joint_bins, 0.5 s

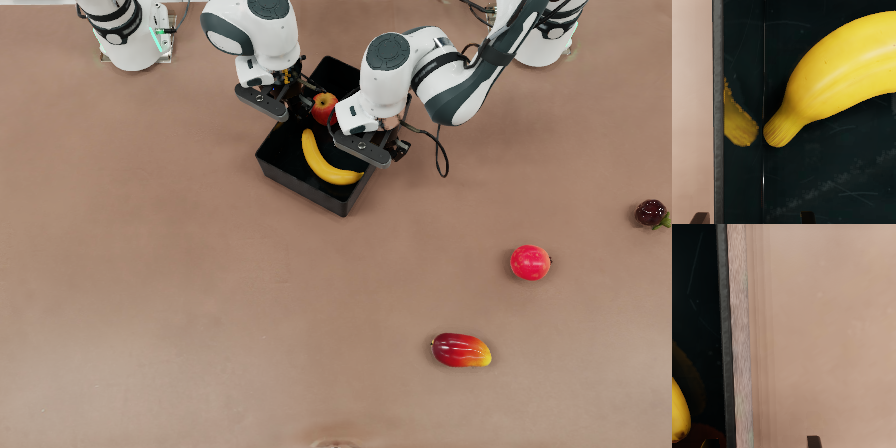R joints 36 13 24 -140 -10 151 99, 229 -102 60, -2 -1 -100, -50 -86 2, 43. L joints -28 21 -23 -127 16 146 -34, 342 103 60, 0 0 -100, -48 -88 0, 45. Camera 859 30 1031, -34 -2 -94, 0 100 -2

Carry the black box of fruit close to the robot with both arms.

128 128 128 128 128 128 128 126 127 128 129 129 129 126 127 127
